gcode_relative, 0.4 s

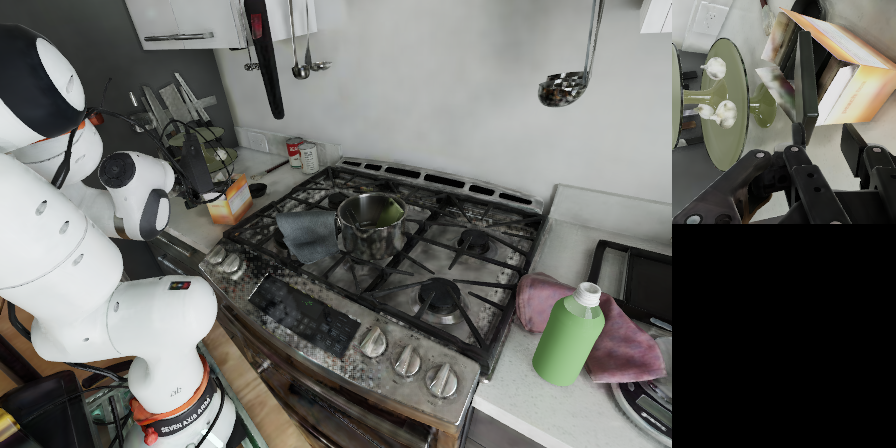R 262 450 181, 50 67 -54, -16 -54 -82, 31. Camera 53 -485 583, 49 67 -56, 76 -64 -10

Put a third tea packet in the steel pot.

G91 G1 X0.0 Y0.5 Z-0.8 A0.0 B0.1 C0.1 S31.7
